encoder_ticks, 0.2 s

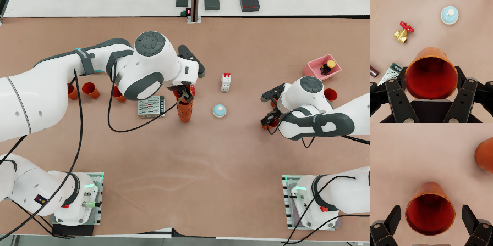R joints 17 -6 10 -165 2 160 -3, 318 -366 71, 2 2 -100, 46 -89 -1, 88. L joints -29 -3 -24 -124 -2 135 0, 348 49 302, 14 -21 -97, -81 -59 1, 69. Camera -39 29 1061, 32 2 -95, 1 -100 -1
2242,1982,2165,173,2074,3866,2018,88,1723,2009,1775,639,2027,3581,2054,69

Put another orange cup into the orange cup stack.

2239,2006,2169,173,2065,3882,2036,89,1722,2026,1773,646,2037,3570,2045,29
